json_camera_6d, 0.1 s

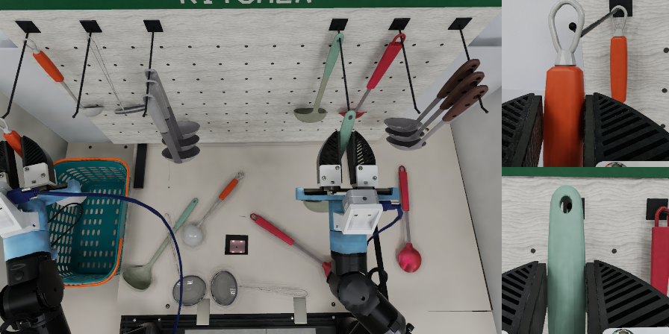R 159 -48 551, 0 -100 10, 100 0 -1, 19. L -387 -33 541, -29 -92 26, 95 -24 18, 20. Camera 1021, 1 -32 -95
{"right": {"position": [0.159, -0.048, 0.551], "rotation": [-0.006, -0.096, -0.995, 1.000, -0.003, -0.005], "gripper": 0.019}, "left": {"position": [-0.387, -0.033, 0.541], "rotation": [0.104, -0.297, -0.949, 0.952, -0.245, 0.181], "gripper": 0.020}}

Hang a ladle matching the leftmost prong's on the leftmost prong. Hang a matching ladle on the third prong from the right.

{"right": {"position": [0.161, -0.054, 0.556], "rotation": [-0.007, -0.104, -0.995, 1.000, 0.016, -0.009], "gripper": 0.000}, "left": {"position": [-0.387, -0.033, 0.541], "rotation": [0.105, -0.297, -0.949, 0.953, -0.244, 0.181], "gripper": 0.000}}
